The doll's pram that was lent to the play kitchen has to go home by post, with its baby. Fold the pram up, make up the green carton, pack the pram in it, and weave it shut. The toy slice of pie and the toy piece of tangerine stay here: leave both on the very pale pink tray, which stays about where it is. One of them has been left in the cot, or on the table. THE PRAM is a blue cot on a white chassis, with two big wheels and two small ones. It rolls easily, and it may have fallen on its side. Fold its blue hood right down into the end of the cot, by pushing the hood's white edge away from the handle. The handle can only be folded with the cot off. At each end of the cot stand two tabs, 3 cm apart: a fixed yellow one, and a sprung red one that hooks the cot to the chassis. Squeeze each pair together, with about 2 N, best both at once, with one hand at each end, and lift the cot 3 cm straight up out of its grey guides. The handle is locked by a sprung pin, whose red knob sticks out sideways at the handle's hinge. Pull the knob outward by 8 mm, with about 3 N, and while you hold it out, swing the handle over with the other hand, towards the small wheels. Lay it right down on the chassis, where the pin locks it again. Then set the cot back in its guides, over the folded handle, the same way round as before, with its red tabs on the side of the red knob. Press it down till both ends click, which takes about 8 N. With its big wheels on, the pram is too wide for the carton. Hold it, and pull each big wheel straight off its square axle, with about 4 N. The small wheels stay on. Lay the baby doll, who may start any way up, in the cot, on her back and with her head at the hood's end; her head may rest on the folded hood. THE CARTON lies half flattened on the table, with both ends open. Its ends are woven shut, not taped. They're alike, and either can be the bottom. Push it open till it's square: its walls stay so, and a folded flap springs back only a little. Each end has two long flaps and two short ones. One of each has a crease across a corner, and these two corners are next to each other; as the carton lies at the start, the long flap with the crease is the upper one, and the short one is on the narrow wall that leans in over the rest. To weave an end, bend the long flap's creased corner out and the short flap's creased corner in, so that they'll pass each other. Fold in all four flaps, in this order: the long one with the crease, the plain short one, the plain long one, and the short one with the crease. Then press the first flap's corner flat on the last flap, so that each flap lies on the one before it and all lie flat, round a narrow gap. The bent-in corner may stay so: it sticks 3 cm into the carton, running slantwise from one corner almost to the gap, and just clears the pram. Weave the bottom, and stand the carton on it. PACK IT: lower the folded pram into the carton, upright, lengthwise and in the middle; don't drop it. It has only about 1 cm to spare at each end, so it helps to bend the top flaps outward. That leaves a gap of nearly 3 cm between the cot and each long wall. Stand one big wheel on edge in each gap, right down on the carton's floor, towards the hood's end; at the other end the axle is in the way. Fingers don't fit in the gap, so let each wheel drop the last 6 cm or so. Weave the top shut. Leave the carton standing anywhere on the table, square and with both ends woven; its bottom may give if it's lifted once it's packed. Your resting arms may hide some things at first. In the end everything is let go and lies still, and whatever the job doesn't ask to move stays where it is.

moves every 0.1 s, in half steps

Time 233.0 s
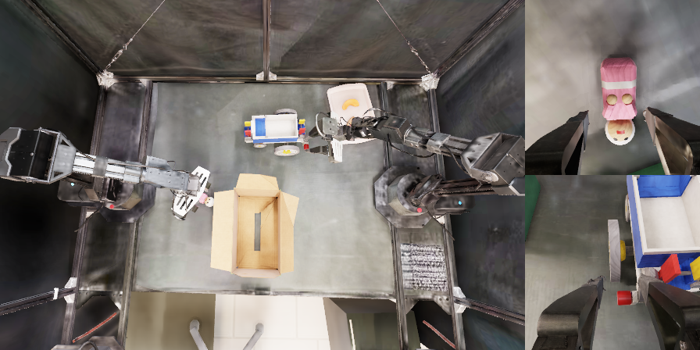C578 R533725322423564498498500600030 L448741281499600499548501588052

R502506489 L473558504502500511500
R503506492 L475544505502500511500
R503506492 L473532504502500511500
R504508490 L473522504504500509460
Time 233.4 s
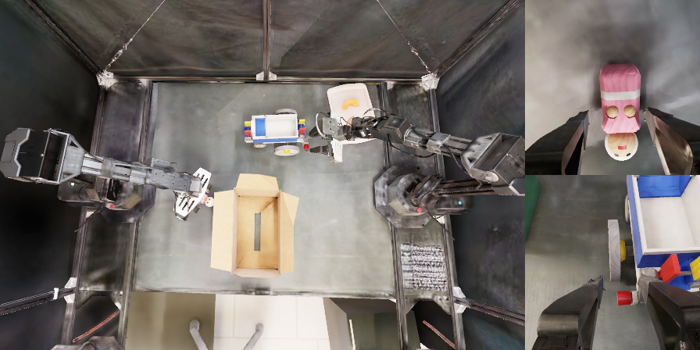C578 R533725323423564498498500600030 L448745281499600499548501588046

R502506489 L473520504502500511460
R502506489 L475518503501500510470
R502506489 L475518503501500510476
R503506492 L473518504502500511476
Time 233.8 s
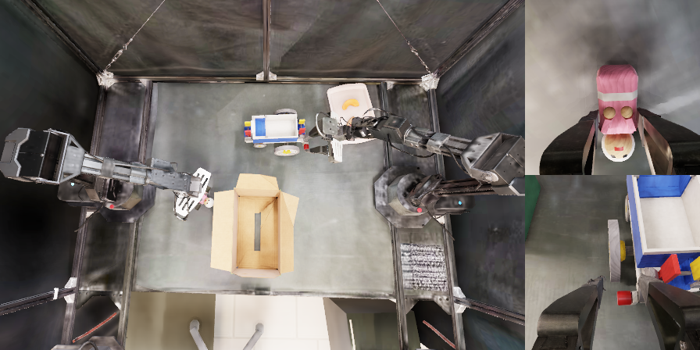C578 R533725322423564498498500600030 L448745281499600499548501588033

R503506492 L475518503502500511476
R503506492 L482482510502500508490
R502506489 L488448516501500506490
R503506492 L492422521
R503504492 L488420523
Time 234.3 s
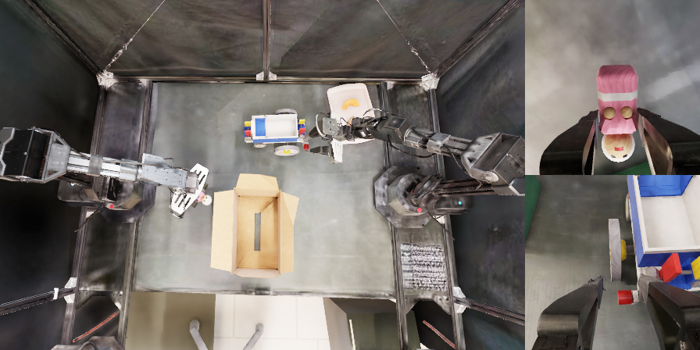C578 R533725322423564498498500600030 L447735282499600499548501587033

R502504494 L486452517
R502504494 L491482511
R502504494 L493500507501498503490
R502502494 L496500507501498498490
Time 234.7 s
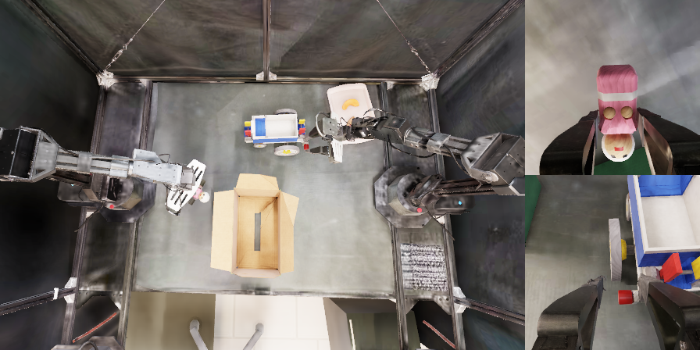C578 R533725322423564498498500600030 L447730283500600499548501588033

R502502494 L495502504
R500504493 L491508506
R502504494 L487514506501500506490
R502502494 L487514506502500508490
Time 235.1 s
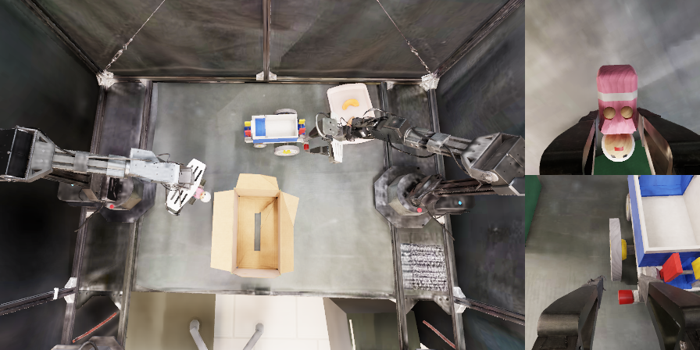C578 R533725322424564498498500600030 L448729283503600499548499588033

R502504494 L485514505502500508490
R502504494 L482516505502500508490
R502504494 L484516506502498508490
R502504494 L484516506502498508490
R502504494 L485514505502498508490
R500502496 L485516505502500508490
L484516506502498508490
L484514506502498508490
L485514505502500508490
L485514505502500508490
L485514505502498508490
L485516505502498508490
L484516506502500508490
L487514506502500508490
L485514505502498508490
L484516506502498508490
L485516505502500508490
L485514505502500508490
L487514506502498508490
L484516506502498508490
L487514506502498508490
R505502484 L482486510501510510490
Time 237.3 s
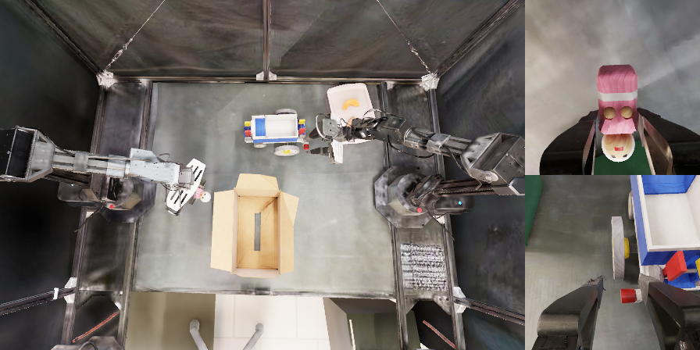C578 R533726321424565497497501600030 L447728283502600499549500587033

R510502469 L480456516501522513490
R511500464 L485444519502524511490
R510498466 L484438518502524508490
R513498468 L481434519500526507490
